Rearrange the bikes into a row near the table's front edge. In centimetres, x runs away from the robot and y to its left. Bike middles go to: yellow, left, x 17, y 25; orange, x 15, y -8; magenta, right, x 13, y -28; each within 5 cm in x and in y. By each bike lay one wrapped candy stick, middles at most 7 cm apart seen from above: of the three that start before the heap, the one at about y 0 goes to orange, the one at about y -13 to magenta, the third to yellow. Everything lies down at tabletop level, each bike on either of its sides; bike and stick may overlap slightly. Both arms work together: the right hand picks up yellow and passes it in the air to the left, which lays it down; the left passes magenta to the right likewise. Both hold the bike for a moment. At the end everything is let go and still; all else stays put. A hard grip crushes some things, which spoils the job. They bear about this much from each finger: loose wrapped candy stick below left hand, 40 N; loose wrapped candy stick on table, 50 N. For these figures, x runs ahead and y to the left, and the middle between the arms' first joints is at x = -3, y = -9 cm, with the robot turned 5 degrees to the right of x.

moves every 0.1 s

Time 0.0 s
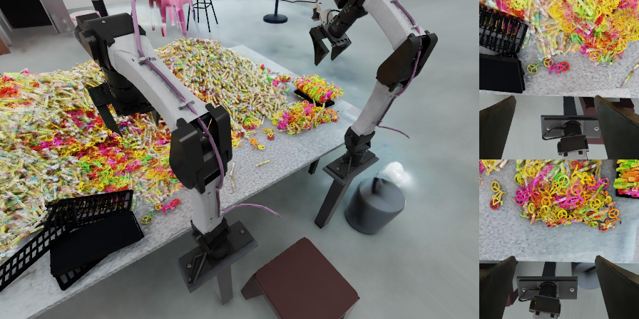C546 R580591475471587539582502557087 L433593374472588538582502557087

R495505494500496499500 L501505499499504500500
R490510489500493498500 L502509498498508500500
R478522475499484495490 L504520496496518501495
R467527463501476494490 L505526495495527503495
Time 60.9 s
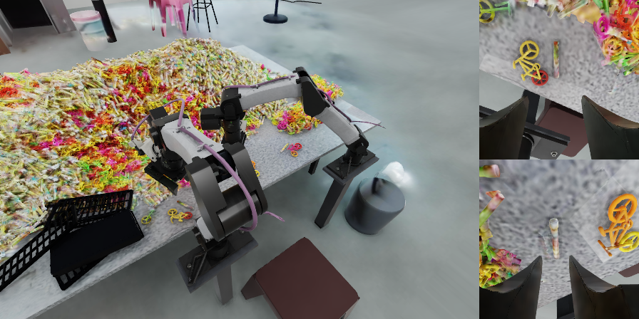C546 R493661406503600508598499480029 L452642363469594516546500589059

R498495500 L495491500502499504500
R498494501 L496492500502499503500
R498494500 L497493501
R498494500 L498495501
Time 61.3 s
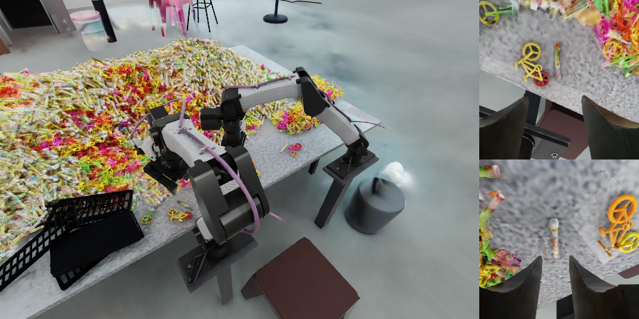C546 R493661406503600509598499480029 L452641363467593517546500589059

R498494500 L498495501
R498494500 L498495501
R498494500 L498495501
R498494500 L498495501
R498494500 L498495501
R498495500 L499497501
R498495499
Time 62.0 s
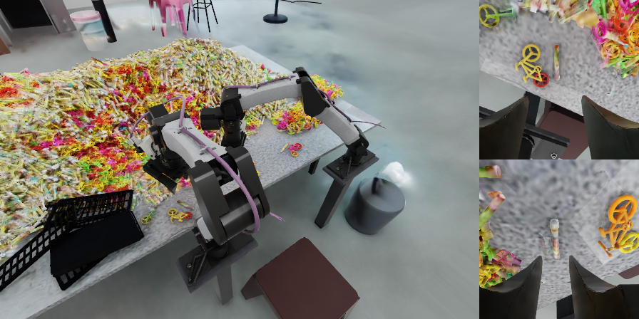C546 R493661406503600509598499480029 L451640363466592518546500589059

R498495499
R498495499
R498495500
R498495500
R498499498
R499503496500499502500
R500509496
R502513497
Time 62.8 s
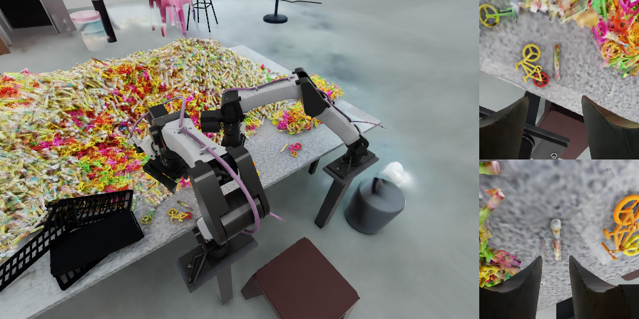C546 R493663405502600509598500481029 L451640363466592518546500589059

R503511499
R502509500
R503508500
R502506500
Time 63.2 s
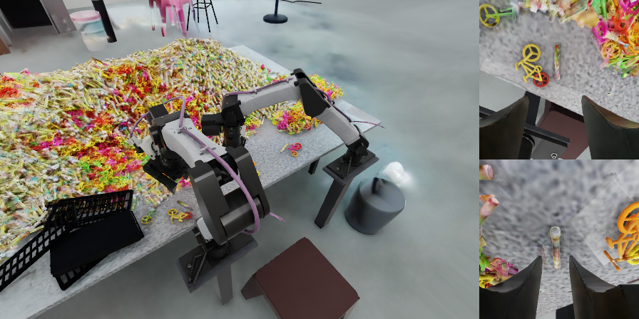C546 R493666405501600509598500481029 L451640363466592518546500589059

R503507500
R502508500
R503509500
R503506500
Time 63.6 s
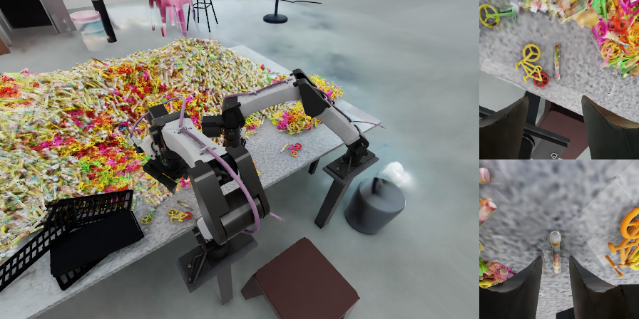C546 R493668405501600509598501481029 L451640363466592518546500589059

R503505500
R503504500
R502503500
R502503500
R502503500
R502503500
R502503500
R502503500
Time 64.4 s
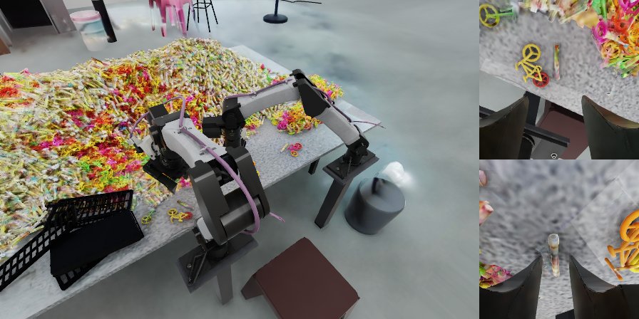C546 R493669405501600509598500481029 L451640363466592518546500589059

R501501500
R501501500
hold
R501501500501500500494
R501501500501500500494
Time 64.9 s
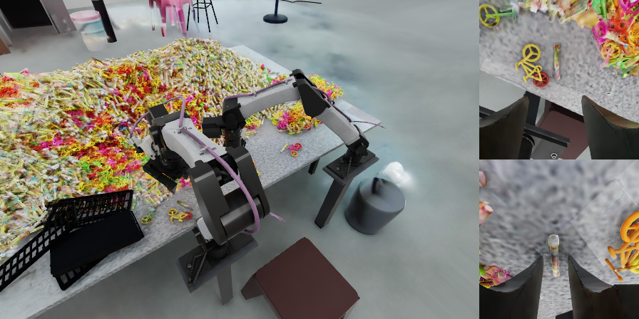C546 R493669405501600509598501481026 L451640363466592518546500589059

R502500500501500500488
R501500500500500500488
R502501500500500500489
R501501501500500500492
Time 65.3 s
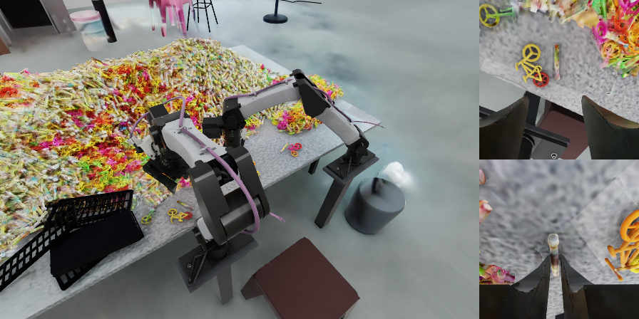C546 R493669404501600509598501481010 L451640363466592518546500589059

R501501501501500500495
R501501501
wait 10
R501495501
R501490501
R501473501
R499457501
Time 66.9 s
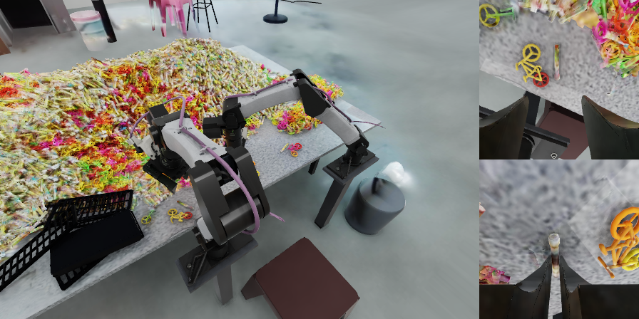C546 R495667404505599510598497481008 L451640363466592518546500589059

R510446503500492503500
R524445505499484505500
R552455508499473503500
R567466511499465503500
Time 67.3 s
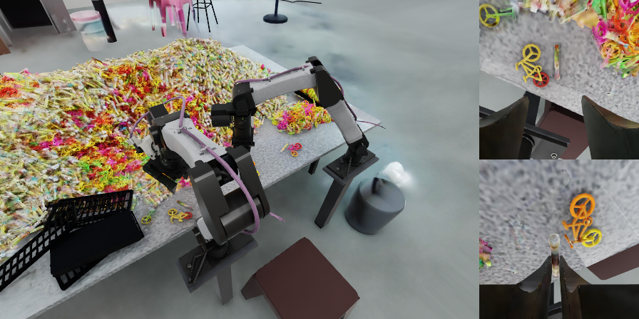C546 R506655405502599510600499496008 L451640363466592518546500589059

R560492513499466502500
R548515515499470501500
R528529514499480499500
R517532510499487497500
